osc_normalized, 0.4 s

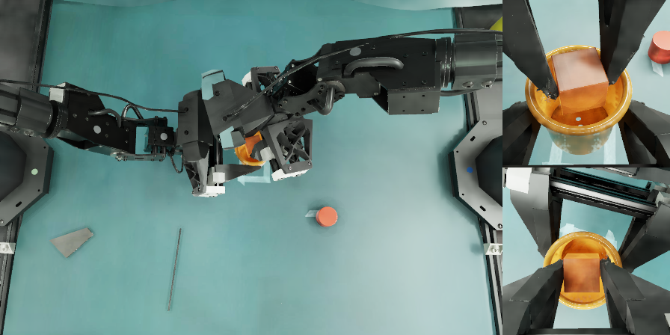R 19 -1 137, -13 39 -91, 96 29 -1, 24. L 19 -3 91, 4 -90 -44, -100 -5 1, 48. Camera -137 4 673, 22 -1 -98, 1 -100 1

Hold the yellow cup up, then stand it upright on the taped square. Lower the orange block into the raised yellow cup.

[-0.003, -0.002, -0.002, 0.000, 0.000, 0.000, 1.00, 0.000, 0.000, 0.000, 0.000, 0.000, 0.000, 0.90]
